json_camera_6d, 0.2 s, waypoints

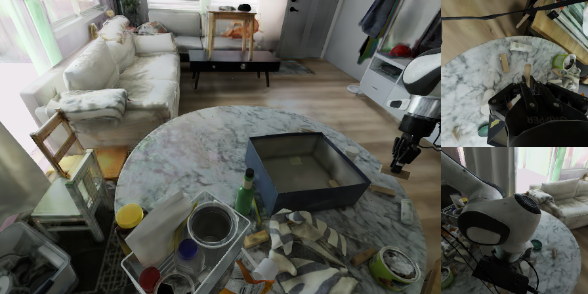R 544 65 676, -15 92 36, -42 27 -87, 18. Camera 585, 5 -78 -63
{"arm": {"position": [0.544, 0.065, 0.676], "rotation": [0.897, 0.280, -0.341, -0.415, 0.273, -0.868], "gripper": 0.018}}

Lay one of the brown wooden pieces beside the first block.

{"arm": {"position": [0.561, 0.065, 0.720], "rotation": [0.919, 0.284, -0.274, -0.340, 0.217, -0.915], "gripper": 0.000}}
